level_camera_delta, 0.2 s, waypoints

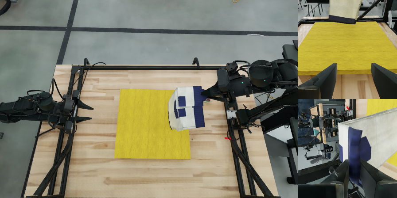R 194 606 290, -87 50 2, 50 87 -2, 12. L -267 813 296, 95 32 -4, -4 0 -100, 41. Camera 1041, 0 91 41, 100 0 0

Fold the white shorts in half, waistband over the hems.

R493508501500500499488 L500500500500500500501
